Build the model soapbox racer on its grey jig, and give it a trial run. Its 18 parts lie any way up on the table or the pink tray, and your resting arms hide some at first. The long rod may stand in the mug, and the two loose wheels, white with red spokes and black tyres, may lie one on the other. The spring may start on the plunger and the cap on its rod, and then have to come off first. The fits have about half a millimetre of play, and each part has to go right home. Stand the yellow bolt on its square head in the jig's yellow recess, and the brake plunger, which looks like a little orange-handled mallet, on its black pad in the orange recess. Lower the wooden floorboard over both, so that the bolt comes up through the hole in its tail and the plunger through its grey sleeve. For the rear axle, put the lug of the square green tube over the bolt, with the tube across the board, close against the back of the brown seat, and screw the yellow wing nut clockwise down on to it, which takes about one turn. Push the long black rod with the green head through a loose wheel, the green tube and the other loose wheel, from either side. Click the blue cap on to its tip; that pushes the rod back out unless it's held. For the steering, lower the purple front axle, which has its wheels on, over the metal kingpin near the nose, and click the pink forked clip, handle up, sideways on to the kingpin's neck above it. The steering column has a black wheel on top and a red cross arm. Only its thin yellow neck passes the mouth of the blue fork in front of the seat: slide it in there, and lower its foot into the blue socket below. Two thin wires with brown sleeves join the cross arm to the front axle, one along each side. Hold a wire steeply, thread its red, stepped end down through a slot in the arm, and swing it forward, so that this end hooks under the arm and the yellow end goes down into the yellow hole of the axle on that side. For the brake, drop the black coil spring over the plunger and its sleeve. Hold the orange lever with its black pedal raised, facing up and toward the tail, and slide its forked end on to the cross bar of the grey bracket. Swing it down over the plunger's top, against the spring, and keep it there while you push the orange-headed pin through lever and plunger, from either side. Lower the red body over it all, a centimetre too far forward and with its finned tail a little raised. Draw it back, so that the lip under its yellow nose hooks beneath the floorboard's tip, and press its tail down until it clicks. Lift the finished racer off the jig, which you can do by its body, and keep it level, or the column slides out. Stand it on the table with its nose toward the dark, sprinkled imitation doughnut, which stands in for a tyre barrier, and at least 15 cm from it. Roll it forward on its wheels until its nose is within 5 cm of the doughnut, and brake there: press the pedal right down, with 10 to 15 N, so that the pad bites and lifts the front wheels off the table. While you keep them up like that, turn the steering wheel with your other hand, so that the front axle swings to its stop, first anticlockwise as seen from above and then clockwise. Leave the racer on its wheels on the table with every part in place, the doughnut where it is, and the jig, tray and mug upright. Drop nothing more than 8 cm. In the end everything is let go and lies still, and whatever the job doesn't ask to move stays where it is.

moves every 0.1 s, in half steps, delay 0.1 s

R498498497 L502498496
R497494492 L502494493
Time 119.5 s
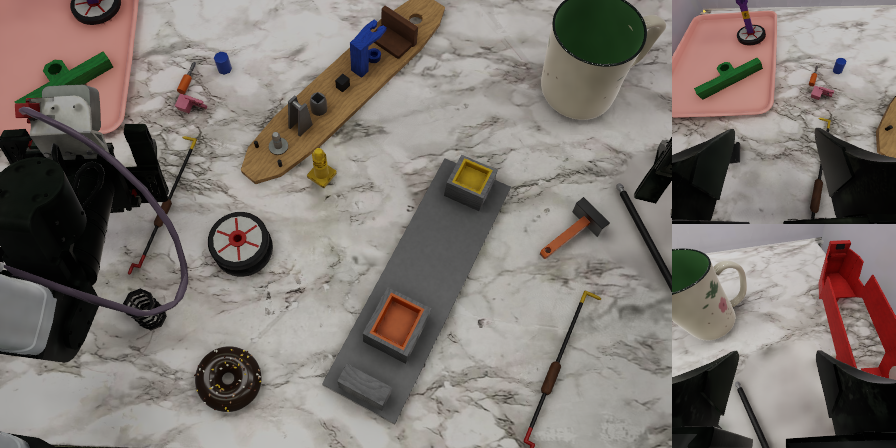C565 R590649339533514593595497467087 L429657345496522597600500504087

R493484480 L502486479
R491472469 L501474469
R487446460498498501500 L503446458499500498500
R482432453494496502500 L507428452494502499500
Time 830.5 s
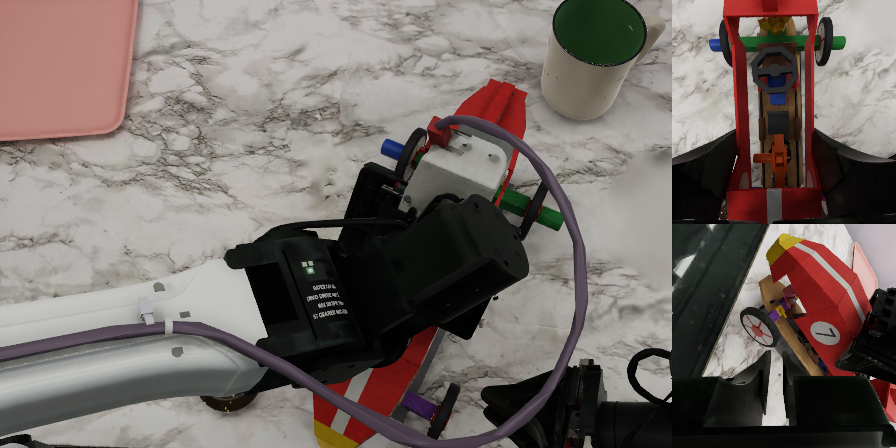C565 R523642275409541511478432570013 L510639301536566566589497454077

L507520502
L507516502
L506514505
L506518505
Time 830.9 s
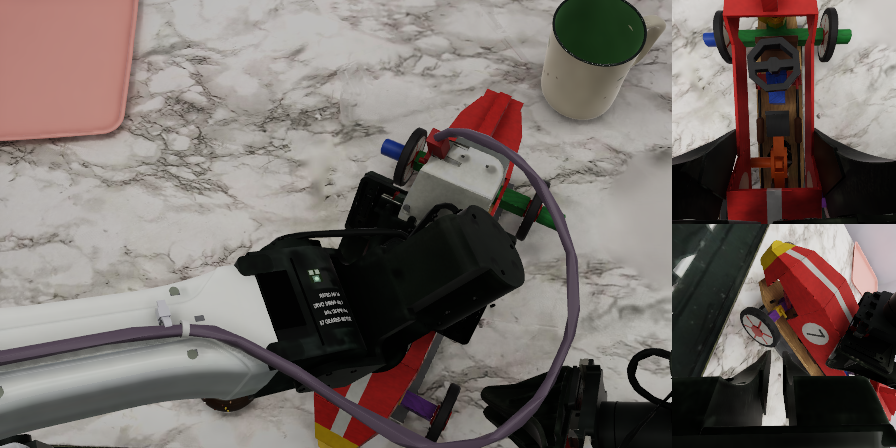C565 R523642275409541511478432570013 L510642301536567566589498454077

L504516505
L505512504
L505510504
L505506504
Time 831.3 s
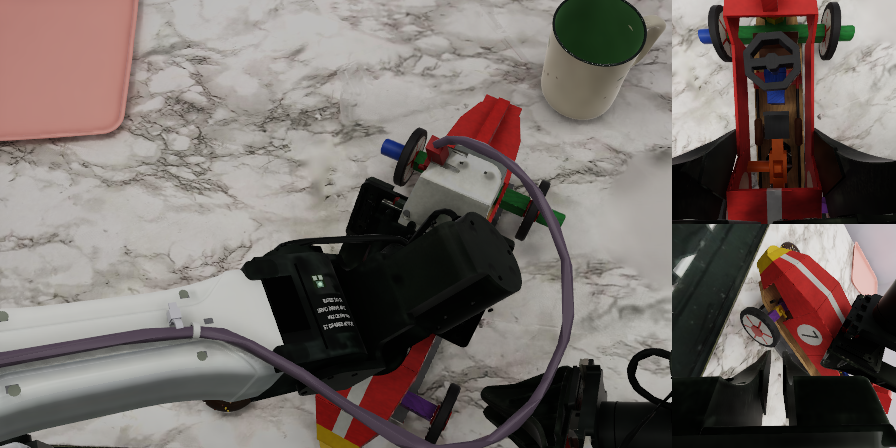C565 R523642275409541511478432570013 L510645301536566566589498454077

L502506503
L502504503
L502502503
L502502503
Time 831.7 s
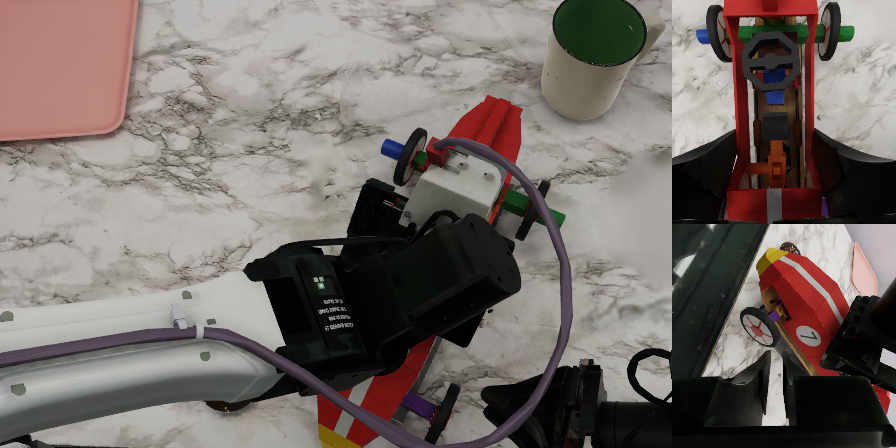C565 R523642275409541511478432570013 L511645302536566566589497454077

L502502503
hold
hold
hold
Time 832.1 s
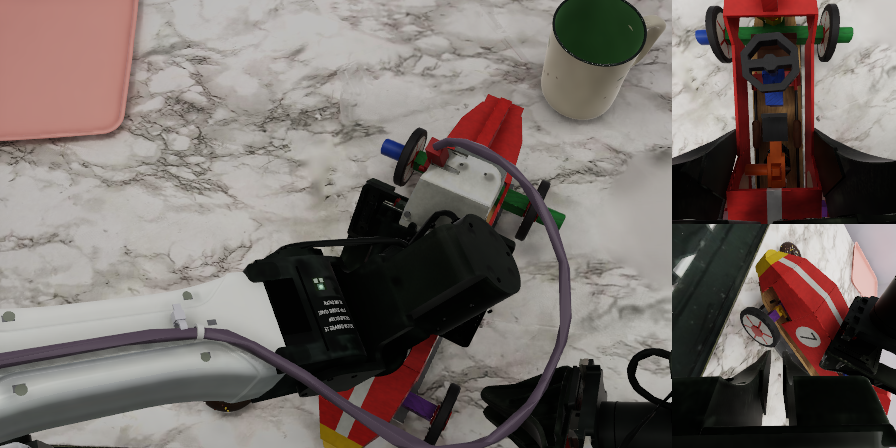C565 R523642275409541511478432570013 L511645302537566566589497454077

hold
hold
hold
hold
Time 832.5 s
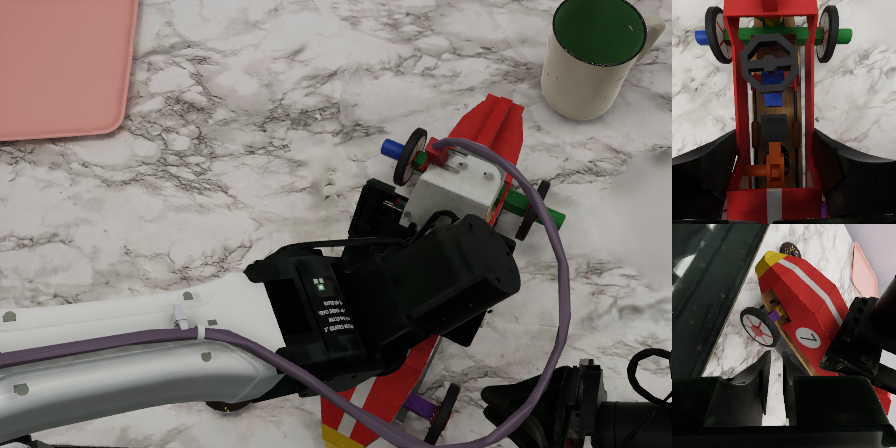C565 R523642275409541511478432570013 L511645302537565566589496454077

L498502501
L498502504
L498506504
L499506506498498501490
L499508506
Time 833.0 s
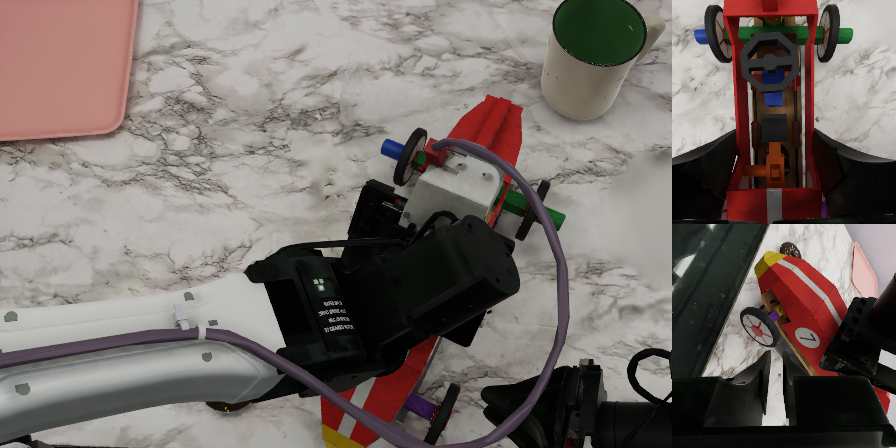C565 R523642275409541511478432570013 L511646302537566566589496455077

L499508506
L501506504
L501504504
L501506504
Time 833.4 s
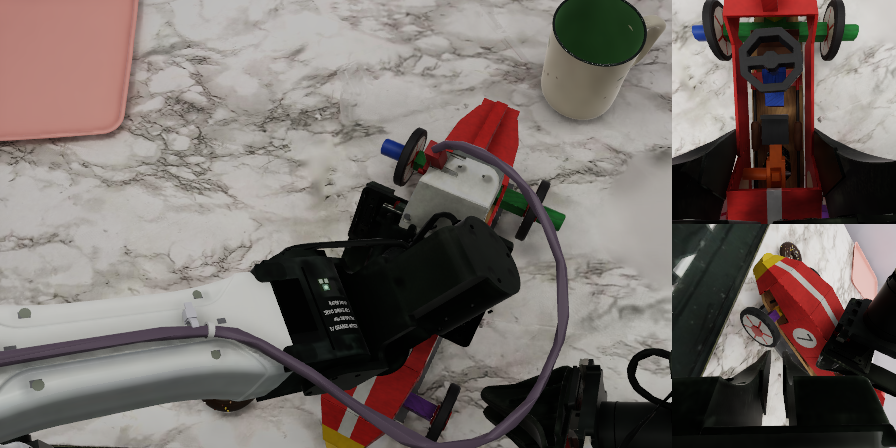C565 R523642275409541511478432570013 L511647302536566566589496455077

L500508503
L500510503
L500508503
L501506504
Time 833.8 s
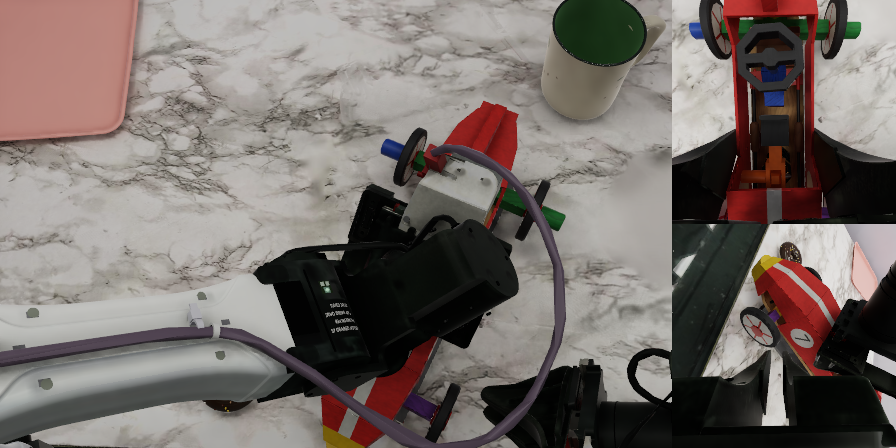C565 R523642275409541511478432570013 L511649302536566566589496455077

L501502504
L502500503
hold
hold
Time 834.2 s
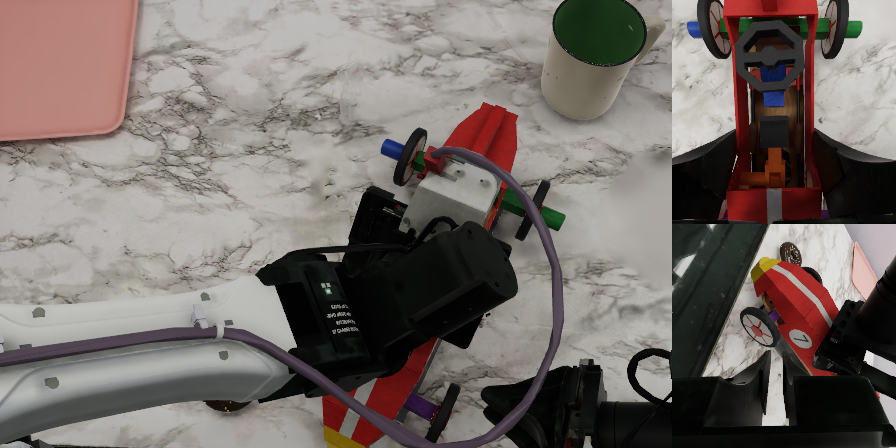C565 R523642275409541511478432570013 L511650302536566566590496456077

hold
L500500503
L501500504
L502500506
L505500506
L506498508
L508498511
L510496513
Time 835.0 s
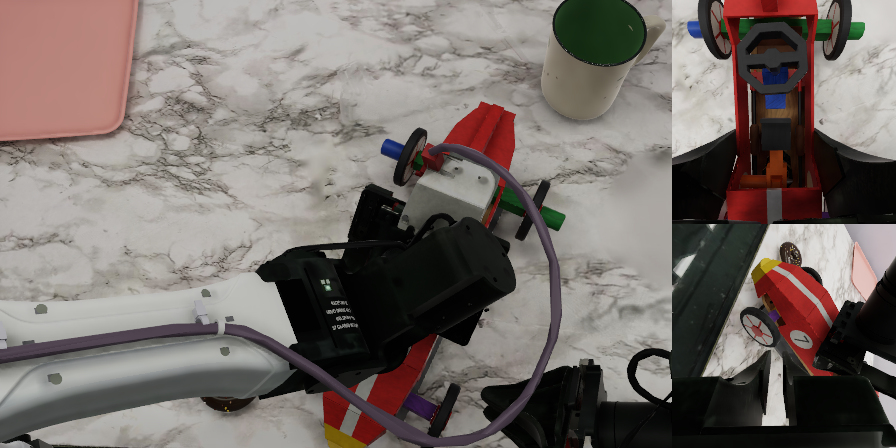C565 R523642275409541511478432570013 L511650303536566566590496456077

L510494513
L510492513
L510492513
L508492511
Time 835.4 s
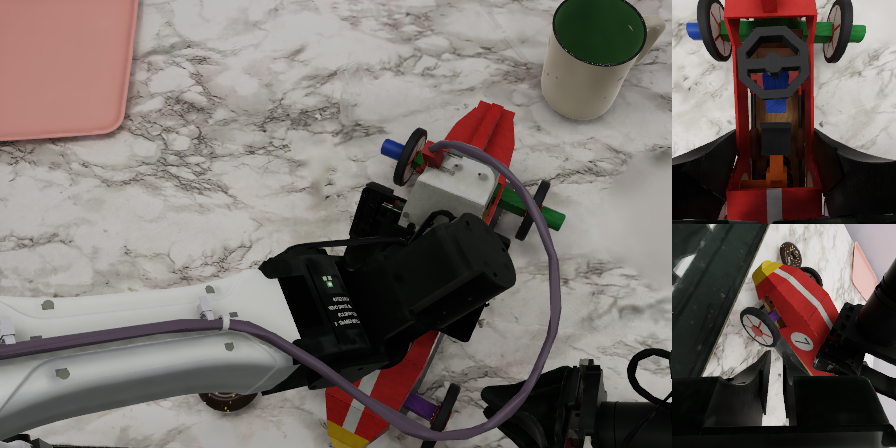C565 R523642275409541511478432570013 L512650304536566566590495456077

L508492507
L506492505
L506492505
L506492505
L505492504
L504492502
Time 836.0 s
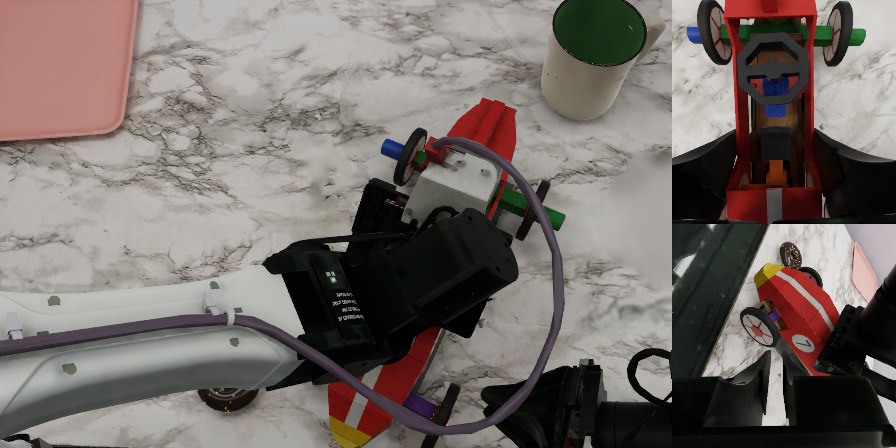C565 R523642275409541511478432570013 L512650305536566566590496456077

L503492500
L503492500
L503492500
L503492500
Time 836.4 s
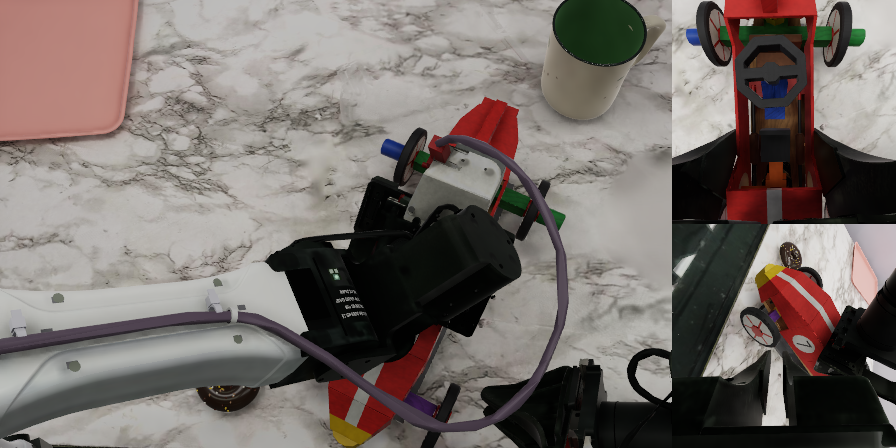C565 R523642275409541511478432570013 L512650305535567566590496456077

L503492500
L503492500
L503494500
L503494500
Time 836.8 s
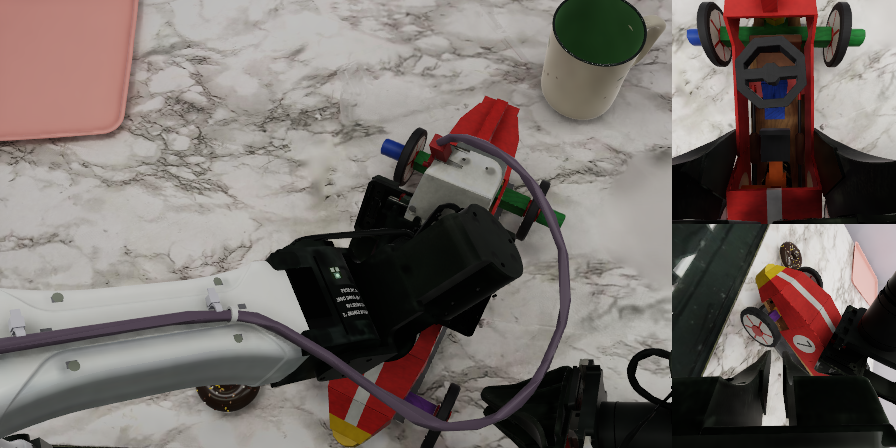C565 R523642275409541511478432570013 L512650305535567566590497456077

L503496500
L503496500
L503496500
L502496499
L503496500
L501496502
L502496499
L502496499
L503498500
hold
L503502500497502500490
L503506500
L504508502494502502490
L504512502492502503490
L504516502491502504490
L505520504491502504490
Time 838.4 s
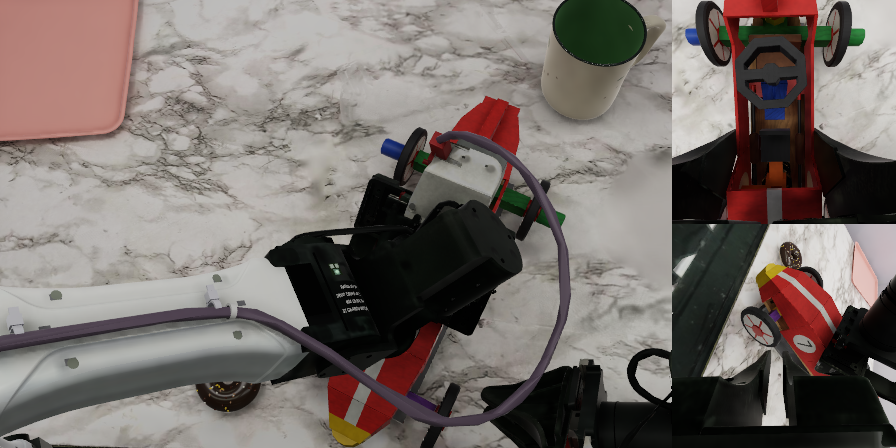C565 R523642275409541511478432570013 L512650305535568565589496455077

L505522504491500504490
L504522505491500504490
L504522505491500504490
L504524505492500503490
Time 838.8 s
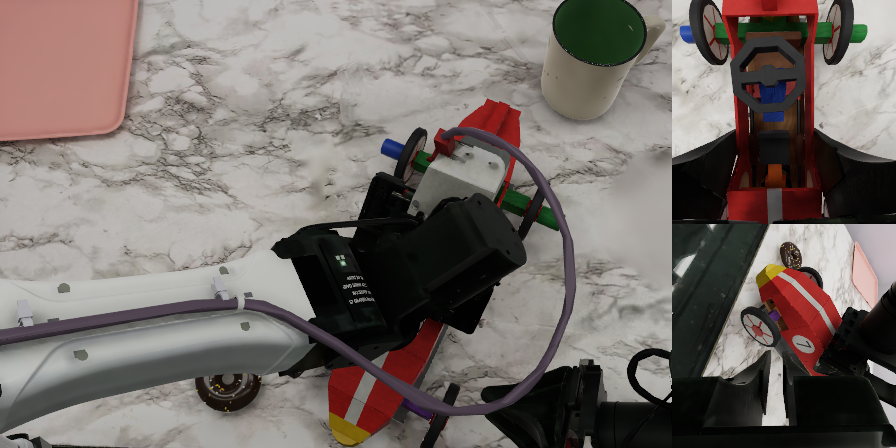C565 R523642275409541511478432570013 L513651305535570562589496455077

L502522503492500503490
L502520503494500502490
L502520503
L502520503
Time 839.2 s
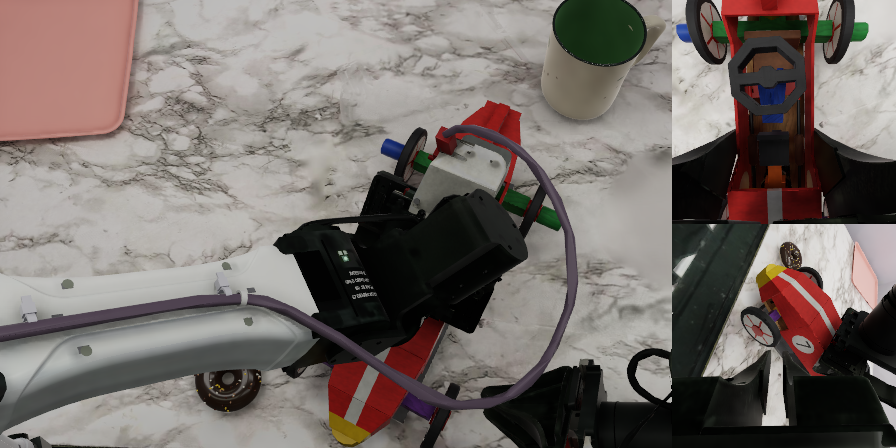C565 R523642275409541511478432570013 L513651305534571561589496455077

L502520503
L502520503
L502516503
L501508502
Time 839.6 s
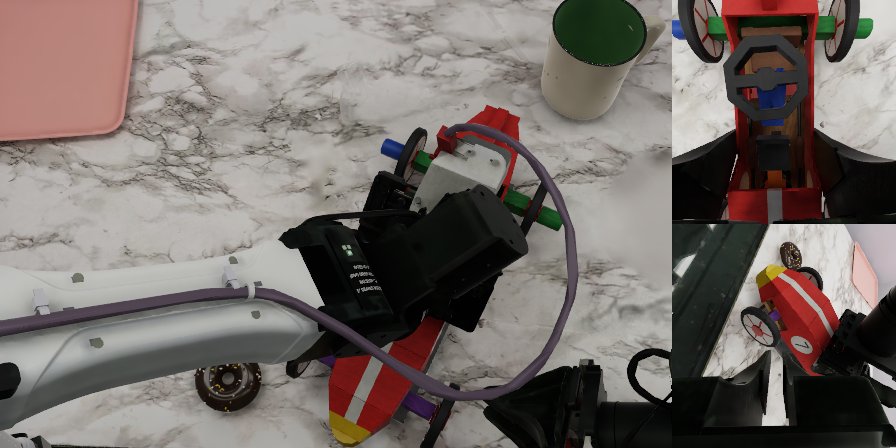C565 R523642275409541511478432570013 L513652305534573560589496455077

L501508502
L501508502
L501508502
L501508502
L501508502
L501508502
L501508502
L501508502
L501508502
L501506502
L501506502
L501502502
L501500502
L500498500
L500494500
L500492500
L500488500
L500486500
L500484500
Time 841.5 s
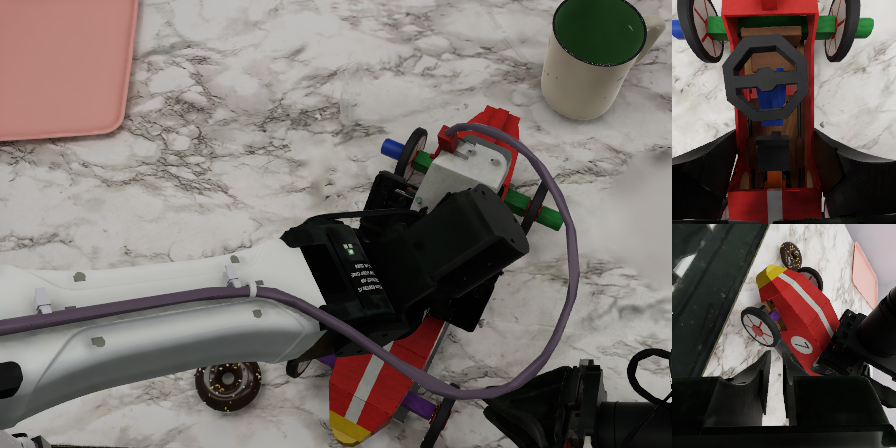C565 R523642275409541511478432570013 L513652305534573559589496455077

L500484500500500500490
L500484500
L500484500
L500484500
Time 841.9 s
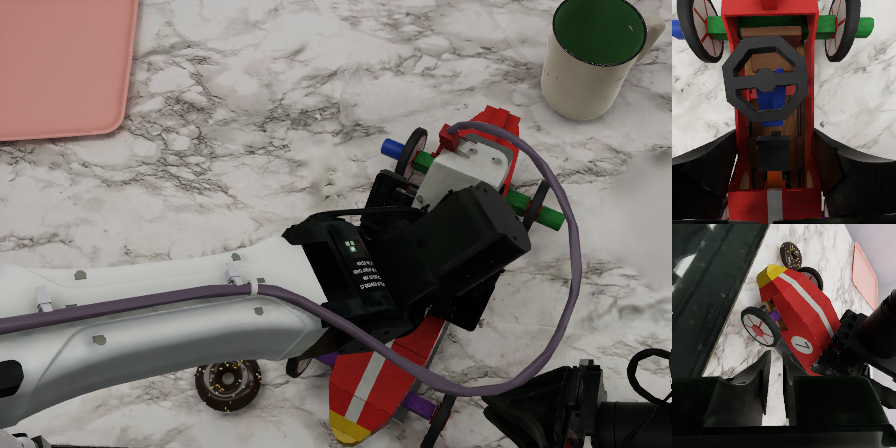C565 R523642275409541511478432570013 L513652305533574559589496455077

L500484500
L500484500
L500486500
L500486500
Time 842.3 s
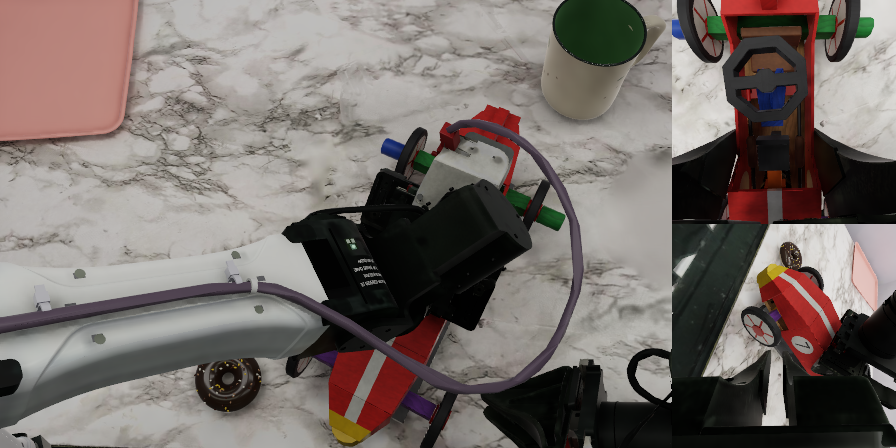C565 R523642275409541511478432570013 L513652305533574558589496455077

L500486500
L500486500
L500488500
L500488500
L500488500
L500488500
L500488500
L498490501
L500490503
L500490503
L500490503
L500490503
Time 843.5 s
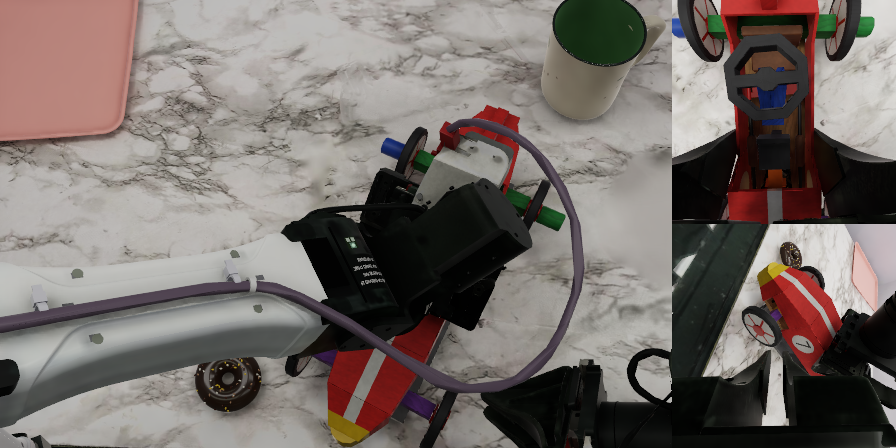C565 R523642275409541511478432570013 L512651305533574558589496455077

L500492503
L502492503
L502494503
L502494503
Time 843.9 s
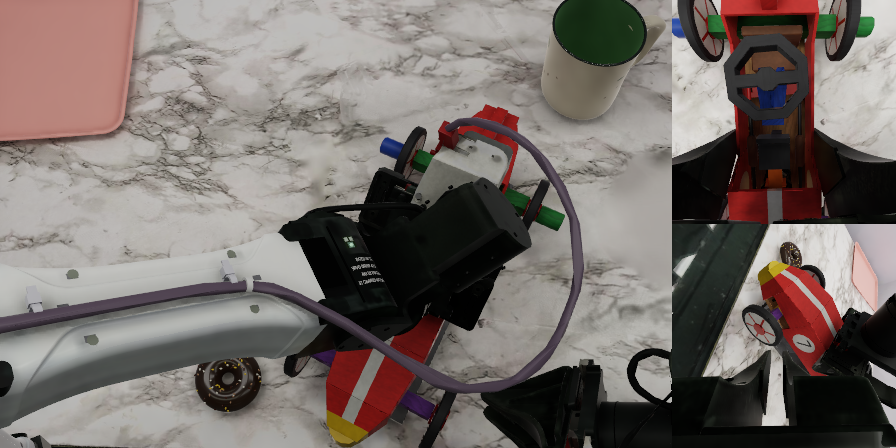C565 R523642275409541511478432570013 L512651305533574558589496455077

L502494503
L502496503
L502496503
L502496503
L502496503
L504498505
L502498503
L502498503
L502498503
L501500504
L502506503
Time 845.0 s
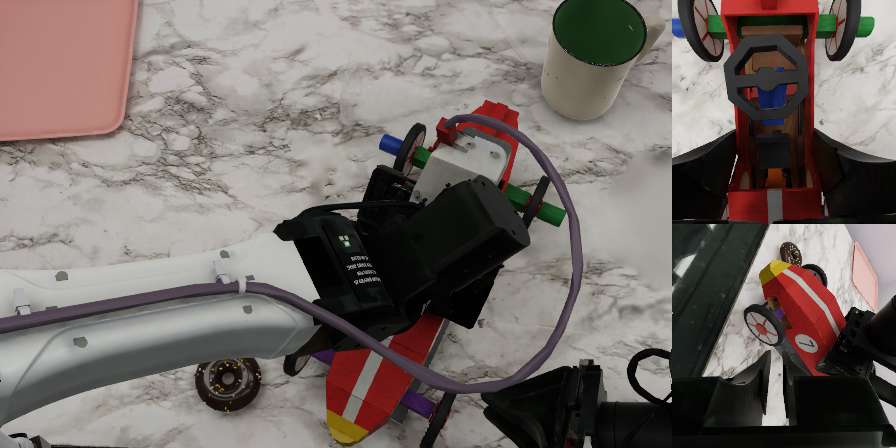C565 R523642275409541511478432570013 L512649305533574559589496455077

L502508503
L504508502
R500494500 L504508502
R500488500 L504506502
R500472500500500500507 L504506502
R500454500501500502507 L504506502
R500418503501500502510 L504506502
R498392504502500503505 L504506502
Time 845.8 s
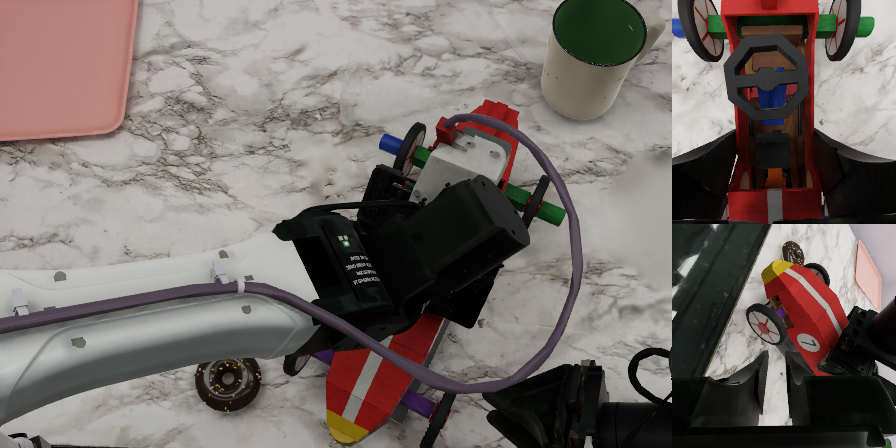C565 R523641274410542510477433571019 L512649305533574559589496455077

R500364503502500503508 L502506503
R502354499501500502505 L504506502
R505340496500500500508 L504506502
R505334494499500498505 L503506500
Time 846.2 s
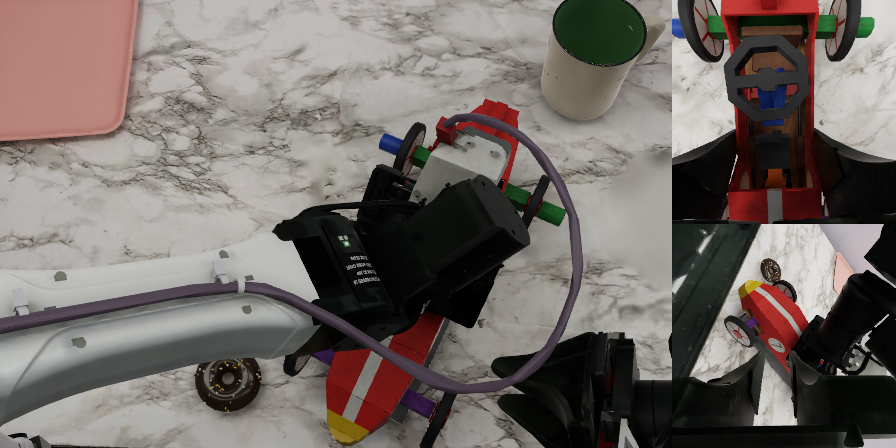C565 R522621276409540511479431569028 L512649305533573559589496455077

R507334492498500497507 L503506500
R508336491496502495500 L503504500
R513344500494504495507 L503504500
R518350507491508494505
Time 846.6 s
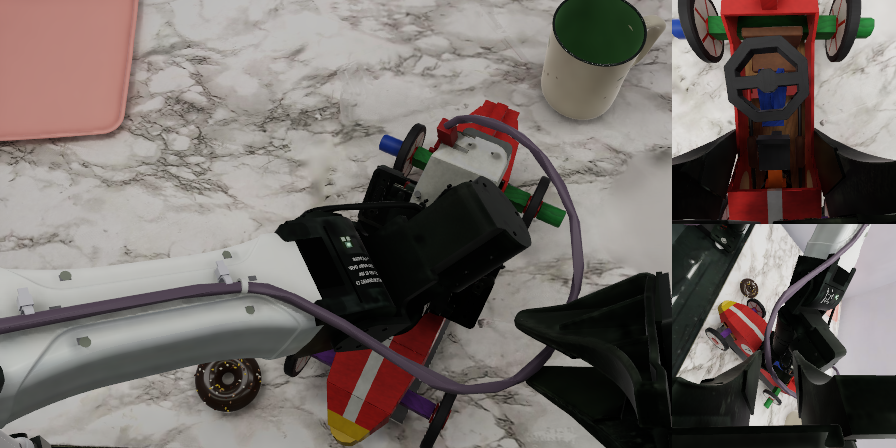C565 R521592275408538510479429567035 L512650305533574559589496455077

R523372528486510498508
R527392539481512502505
R533420560476512508508
R532436569472508513505 L502496499
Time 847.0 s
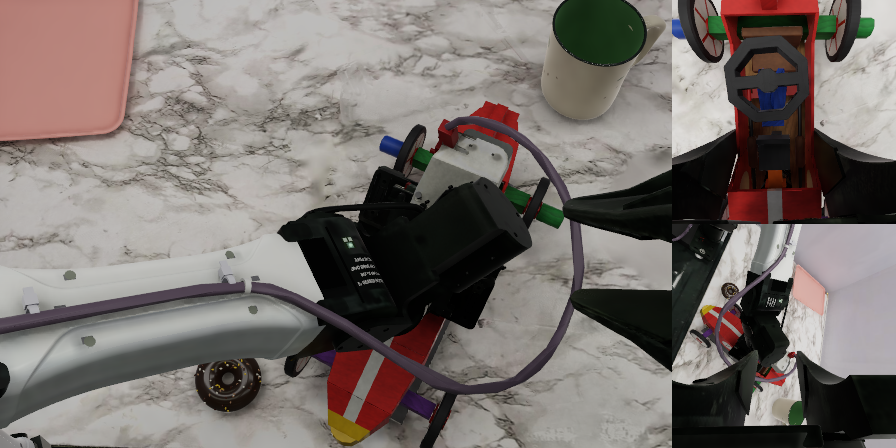C565 R524570283409537517485432572043 L512650305533574559589496455077

R530458590468506521508 L502494499
R530470605466506528505 L500492500
R528480619464508535507 L500486500
R528480629465510539505 L502480499
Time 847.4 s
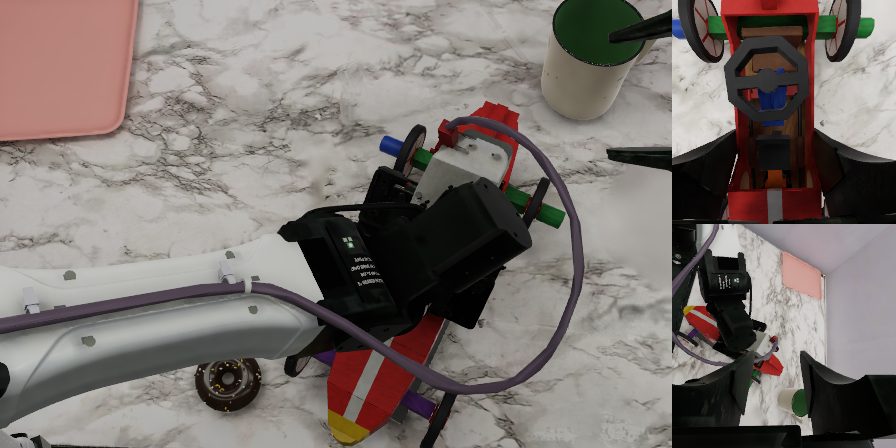C565 R530566304409534522499445583051 L512650305533574559589496455077

R527472632469514541507 L502472499
R529460638471516542505 L500462500
R531456650471520542506 L498454507
R534454657470522540500 L496450511
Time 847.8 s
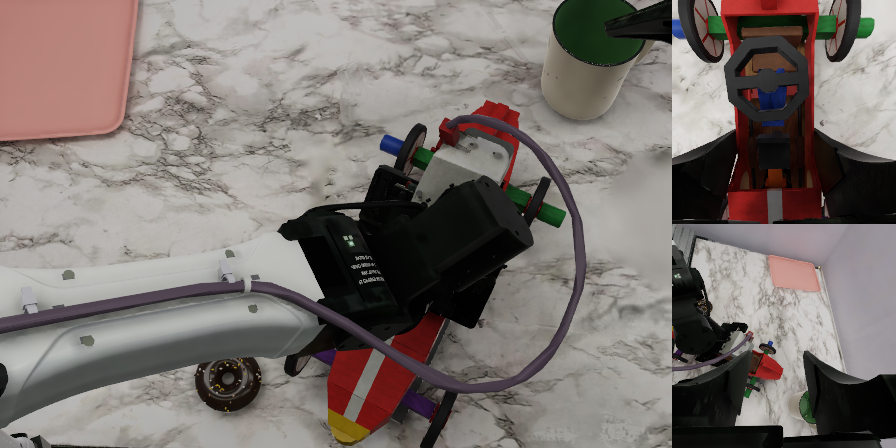C565 R535568327407525526516464592059 L512650305533574559589497455077

R534466655471522537500 L493448520
R534472647472522536500 L482454529498500501490
R532494626479520531500 L470470540496500505490
R530512610482518529500 L466478548495500506490
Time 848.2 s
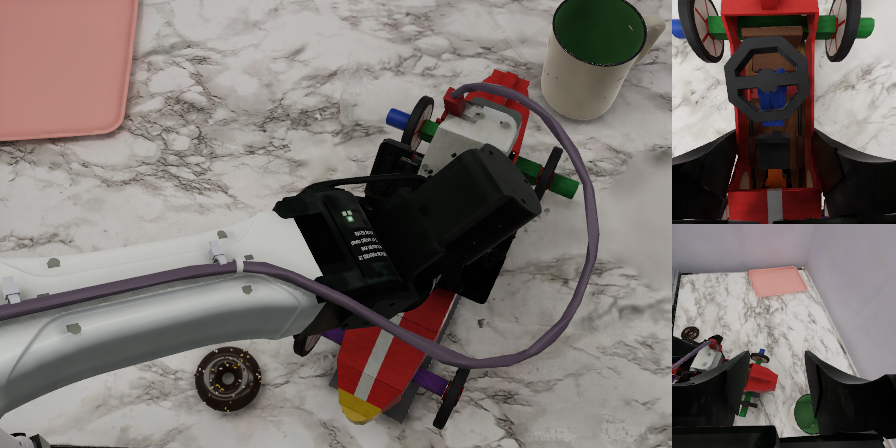C565 R540570352407515534532486594061 L514644311534570562590495456077

R526546584488514521500 L466488561492502509490
R522580569490510517500 L469496566489504508490
R516616548497508512500 L471508572486506508490
R515632534503506508500 L473518571484508509490
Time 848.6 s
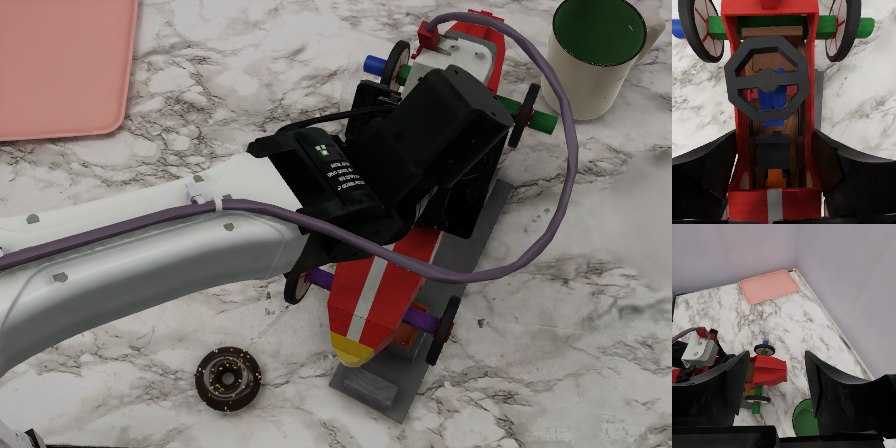C565 R542581363409510539539499592061 L511640325531568567592496462077

R514634522508504504500 L475520569483510508490
R515616516516504501500 L480516570484512505490
R516596518520504500500 L484510572485512504490
R516592518517504500500 L486508571485512504490
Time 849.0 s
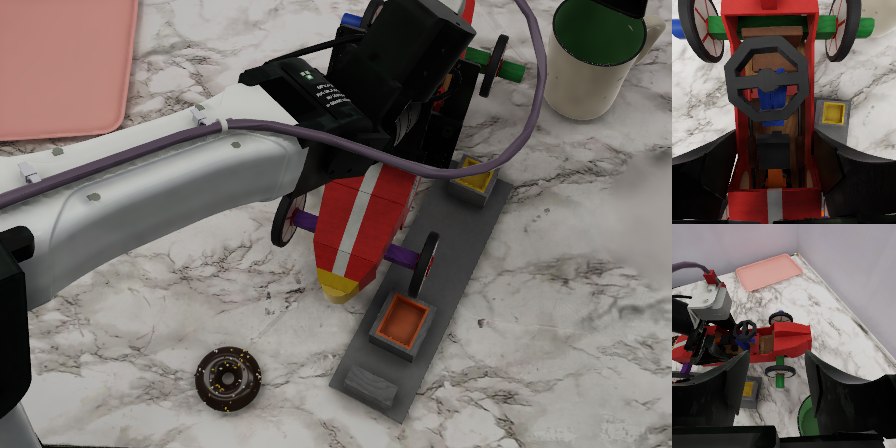C565 R542606364409509540540504592061 L506641341527569567594498465077

R516572518516504501500 L487508570484512502490
R515552516513502500500 L485510566484512502490
R514528512513502500500 L483510560482512503490
R514514509510502500500 L483512558482512503490
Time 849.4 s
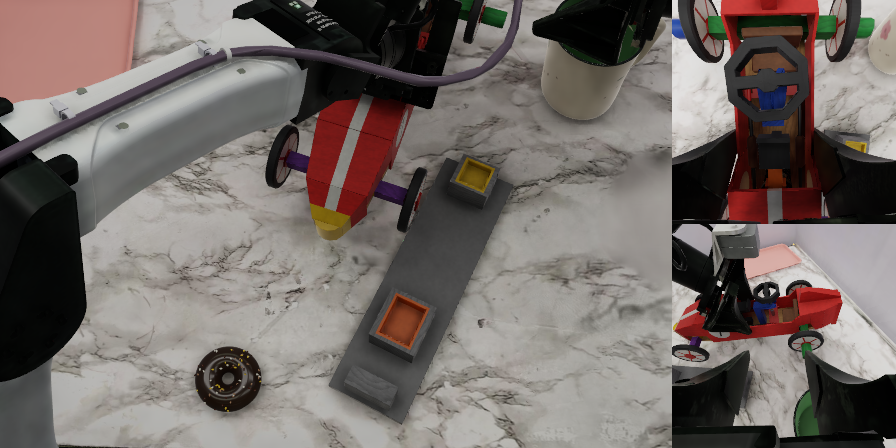C565 R542620366409508540540502592061 L504641358525568569594498467077

R514506505508502501500 L488514547481514502490
R514502505 L492516539483514500490
R514502505 L496524521482514499490
R512502503 L497532510482514499490
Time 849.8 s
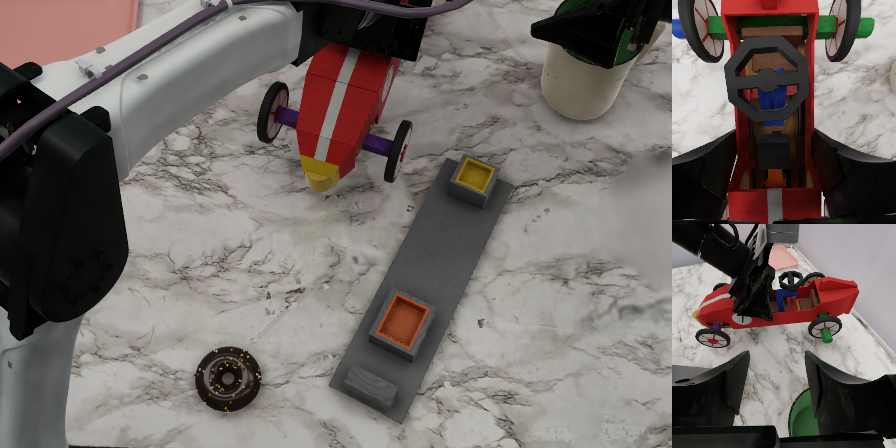C565 R542620366409507540540498592061 L501642372524568569595499468077

R514504502 L504542495482514499490
R513504500 L506548488482514499490
R511504502 L508552481483514498490
R506504501 L513550480486514495490
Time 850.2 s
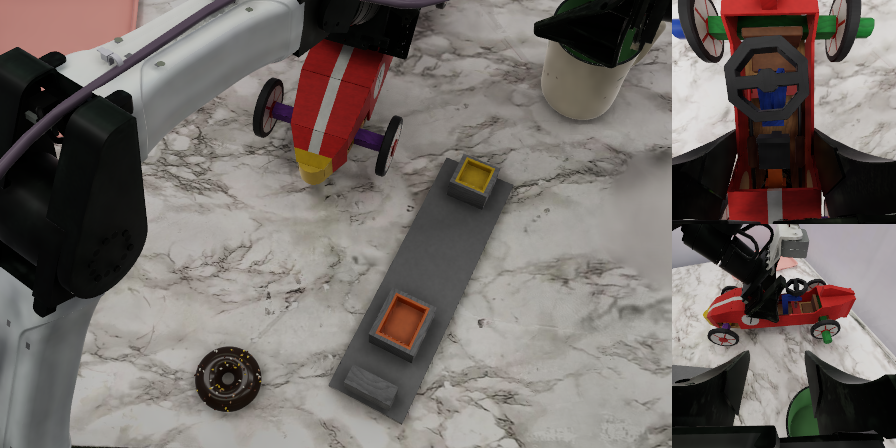C565 R544620367409506541541497591061 L499648376522571567595501468077

L513546480490512493490
L512550479490512493490
L509552476488512494490
L507552472486512495490
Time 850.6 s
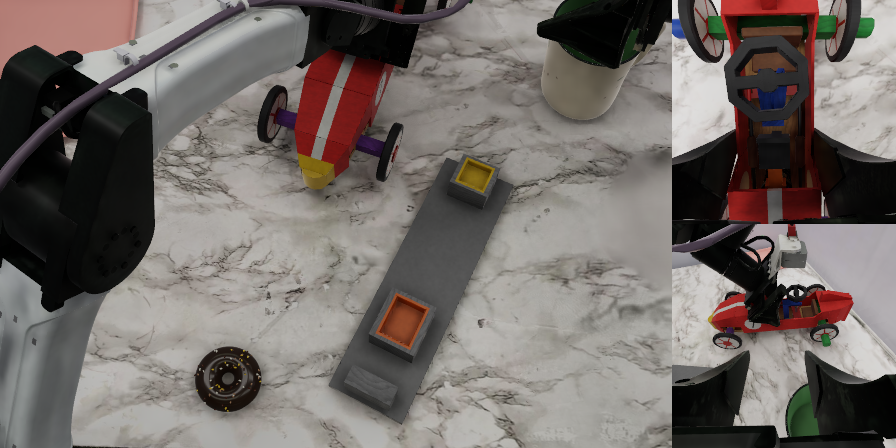C565 R544621367409506541541498591061 L500653377523570568595500467077

L507544472486512495490
L507536472486512495490
L508528474486512495490
L508524474486512495490
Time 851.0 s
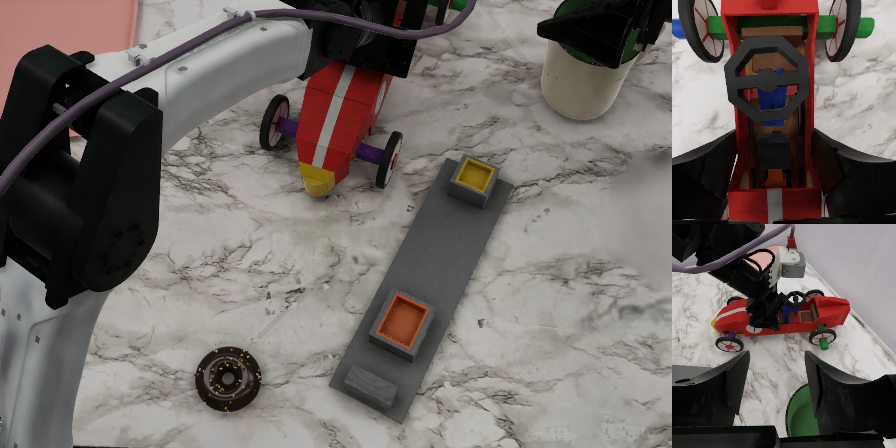C565 R544621367409506541541498591061 L500656377523570568594500467077

L505526471485512496490
L504526469485512496490
L504528469483512498490
L504524469485510496490
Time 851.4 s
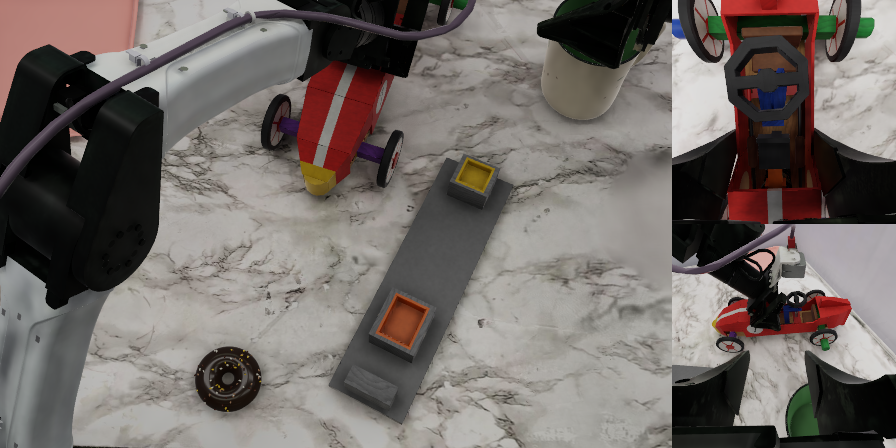C565 R544621367409506541541498591061 L500657377525570567594499466077

L505516476488508497490
L503514478489506498490
L500508483493504500490
L499504488
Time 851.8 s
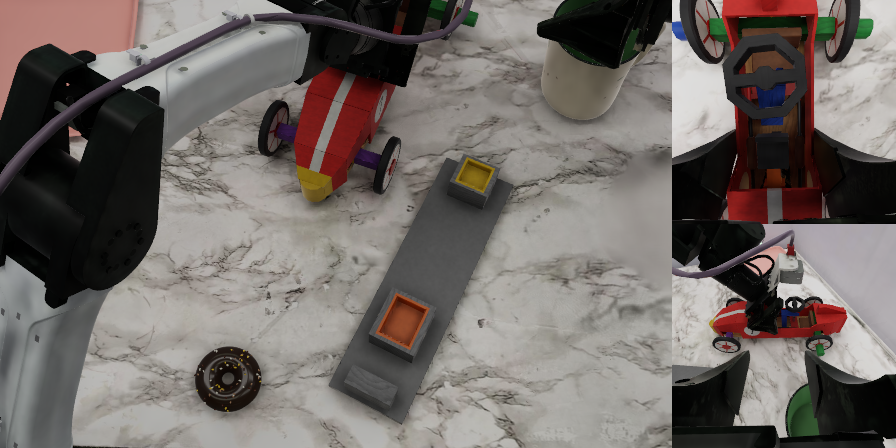C565 R544621367409506541541498591061 L500659375528572564593497464077

L499502488
L499502488
L499504488
L497504490
L496504491
L497504492
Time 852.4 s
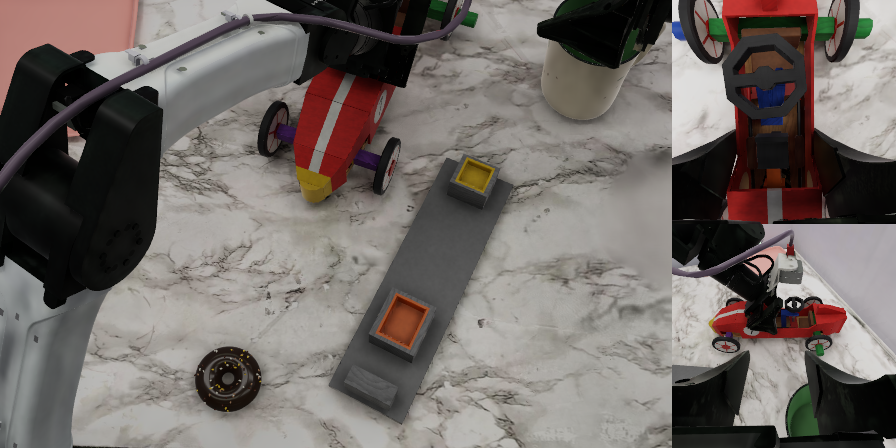C565 R544621367409506541541498591061 L500659375528572564593497463077

L498504494
L498504494
L498502494
L498502494
L498502494
L496502495
L498502497
L498502497
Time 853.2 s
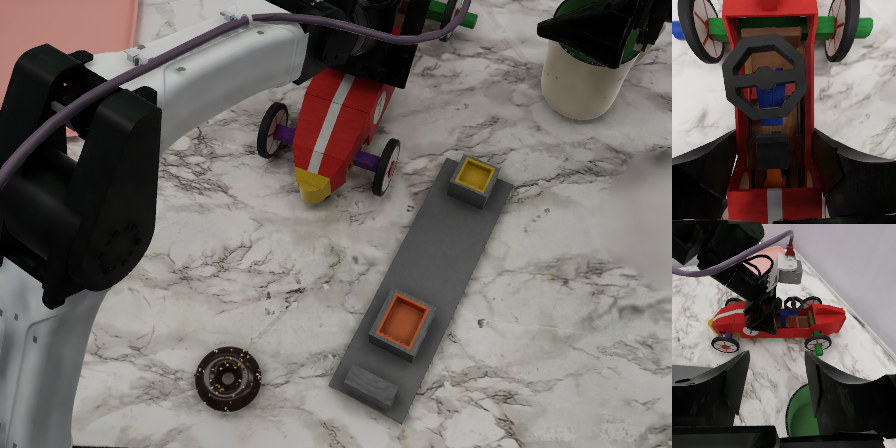C565 R544621367409506541541498591061 L500659374528572563593497463077

hold
hold
hold
hold
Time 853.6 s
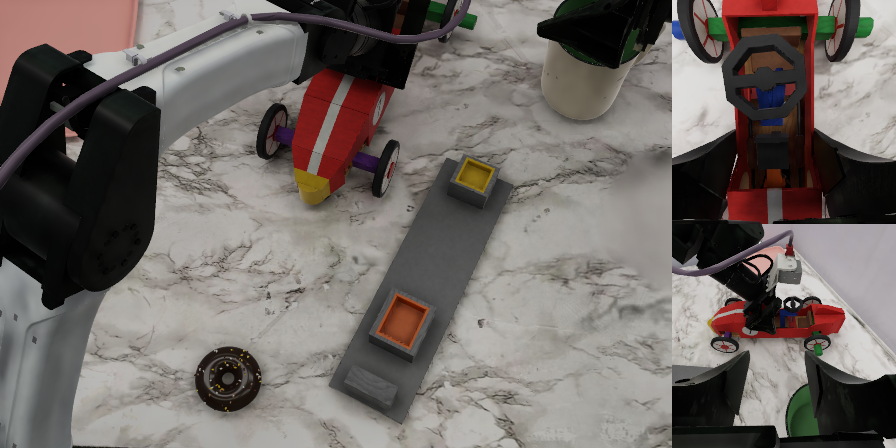C565 R544621367409506541541498591061 L500659374528573563593497463077

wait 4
L500502500498500501514
L500502500498500501511
L500500500500500500510
L502494509
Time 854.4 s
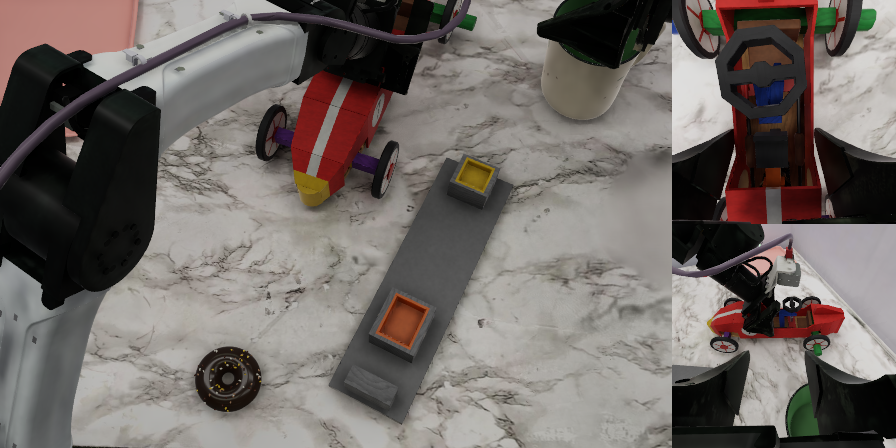C565 R544621367409506541541498591061 L499659372527575561593496463087

L502492513506498498500
L502492513506498498500
L504492512506498498500
L504490512506498498500
L504490509
L504482505
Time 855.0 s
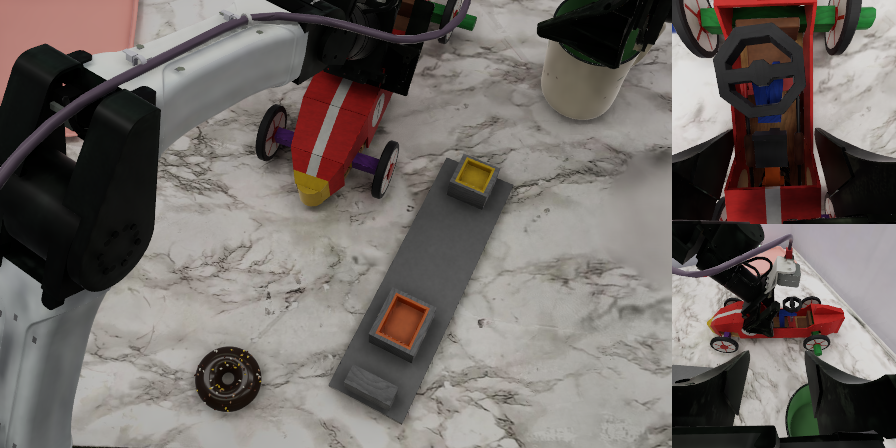C565 R544621367409506541541498591061 L499659373528574561593496462087

L504474499
L501452494
L498430491
L501410494
